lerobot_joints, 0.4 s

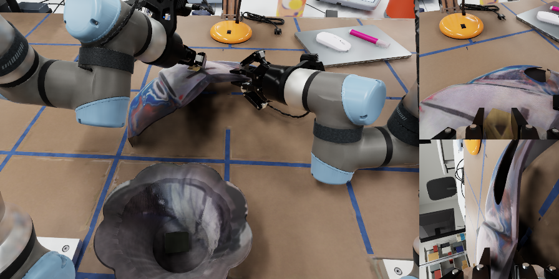R joints 99 -45 134 -245 -57 84, 507 -15 87, 67 66 -34, -33 -15 -93, 22. L joints -98 -111 -137 26 71 8, 522 81 114, 66 -41 -63, -46 -88 9, 30. Camera -68 11 481, 68 5 -73, 6 -100 -1
{"right_j1.pos": 98.8, "right_j2.pos": -45.4, "right_j3.pos": 133.9, "right_j4.pos": -245.5, "right_j5.pos": -56.7, "right_j6.pos": 84.0, "right_grip.pos": 25, "left_j1.pos": -98.3, "left_j2.pos": -111.5, "left_j3.pos": -137.2, "left_j4.pos": 26.3, "left_j5.pos": 71.4, "left_j6.pos": 8.3, "left_grip.pos": 35}

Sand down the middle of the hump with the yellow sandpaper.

{"right_j1.pos": 98.8, "right_j2.pos": -45.4, "right_j3.pos": 133.9, "right_j4.pos": -245.5, "right_j5.pos": -56.7, "right_j6.pos": 84.0, "right_grip.pos": 0, "left_j1.pos": -96.7, "left_j2.pos": -112.0, "left_j3.pos": -136.4, "left_j4.pos": 25.1, "left_j5.pos": 69.7, "left_j6.pos": 8.8, "left_grip.pos": 0}
